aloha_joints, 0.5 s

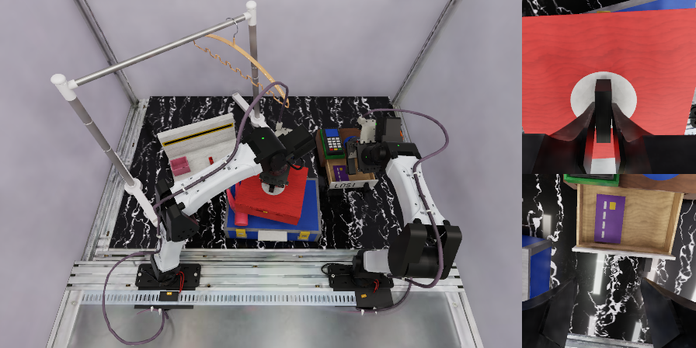R joints -4 78 66 -47 -8 -10, 311 -305 158, 52 9 -85, 15 -99 -1, 67. L joints -60 114 124 -83 -17 -41, 227 -26 219, 40 -9 -91, -27 -96 -2, 14. Camera -171 12 947, 50 0 -86, 0 -100 0
[-1.048, 1.993, 2.163, -1.457, -0.293, -0.722, 0.17, -0.069, 1.356, 1.155, -0.828, -0.140, -0.179, 0.79]

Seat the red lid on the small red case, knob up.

[-0.917, 1.742, 1.899, -1.405, -0.231, -0.592, 0.00, -0.069, 1.356, 1.155, -0.828, -0.140, -0.179, 0.80]
